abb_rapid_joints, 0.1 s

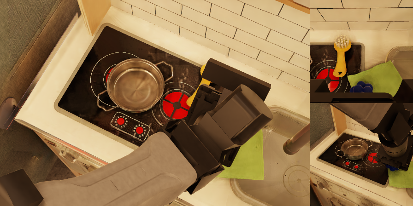R joints -26 84 40 -12 -15 -21, 292 -109 29, 60 1 -80, 0 -100 0, 39. Camera 75 -113 766, 29 15 -94, 44 -90 0
MoveAbsJ [-25.9,84.1,39.6,-11.5,-15.4,-21.3], vmax, fine, tool0;
g_MoveTo 39.3;

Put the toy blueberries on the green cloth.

g_MoveTo 22.9;
